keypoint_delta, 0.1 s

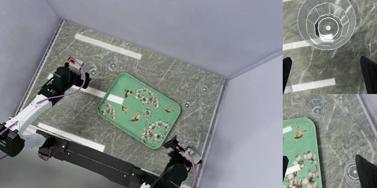R 189 835 -83, 54 44 72, 78 6 -62, 86. L -330 998 277, 36 66 66, 88 0 -47, 86. Camera 1121, 0 99 17, 100 0 0

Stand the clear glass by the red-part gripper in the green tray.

L508543516500500500500500500
